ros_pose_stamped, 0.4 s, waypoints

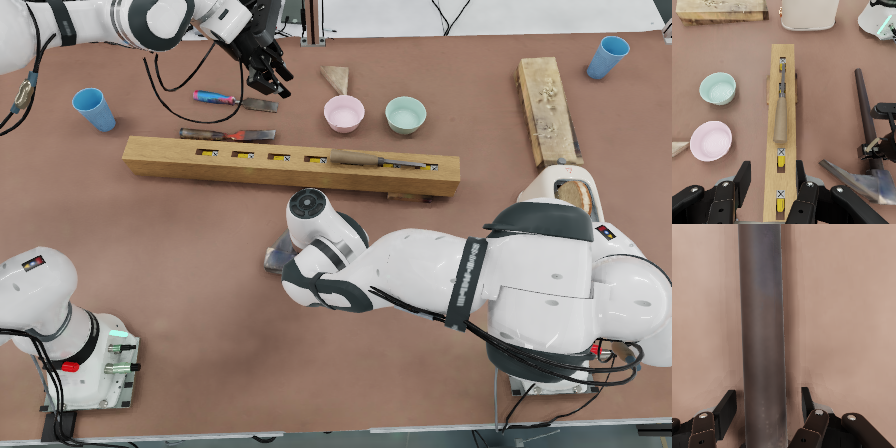R 182 13 15, 0 0 -100, -99 14 0, 62. L 461 57 367, -7 -55 -84, -99 12 1, 45. Camera -200 -24 1073, 43 -2 -90, -3 -100 1
right_pose: {position: {x: 0.1817, y: 0.0128, z: 0.0148}, orientation: {x: 0.656, y: -0.754, z: 0.000, w: 0.002}}
right_gripper: {position: 0.0620}
left_pose: {position: {x: 0.4610, y: 0.0575, z: 0.3665}, orientation: {x: 0.638, y: -0.715, z: 0.189, w: 0.217}}
left_gripper: {position: 0.0453}

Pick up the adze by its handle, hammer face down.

right_pose: {position: {x: 0.1811, y: 0.0128, z: 0.0148}, orientation: {x: 0.656, y: -0.754, z: 0.000, w: 0.002}}
right_gripper: {position: 0.0219}
left_pose: {position: {x: 0.4623, y: 0.0588, z: 0.3658}, orientation: {x: 0.639, y: -0.715, z: 0.188, w: 0.213}}
left_gripper: {position: 0.0452}
